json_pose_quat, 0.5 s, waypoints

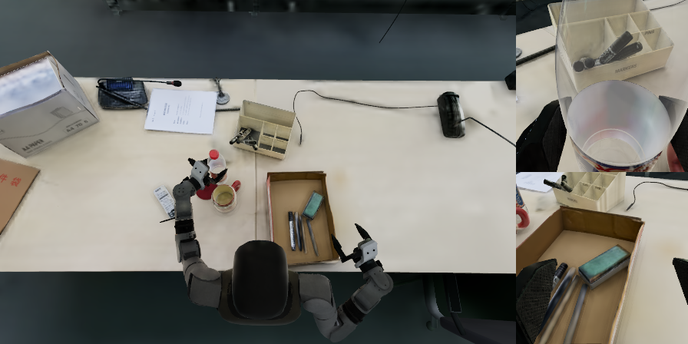R 166 -271 178, 88 40 -25, 40 -92 -5, 82. L 408 149 132, 73 -63 -26, -65 -76 2, 64. Camera 33 20 1060, 35 -1 -94, 1 -100 2
{"right": {"position": [0.166, -0.271, 0.178], "rotation": [0.144, -0.777, -0.146, -0.595], "gripper": 0.082}, "left": {"position": [0.408, 0.149, 0.132], "rotation": [0.218, 0.745, -0.270, 0.570], "gripper": 0.064}}

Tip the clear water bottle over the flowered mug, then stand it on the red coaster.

{"left": {"position": [0.397, 0.166, 0.168], "rotation": [0.216, 0.738, -0.265, 0.582], "gripper": 0.023}}
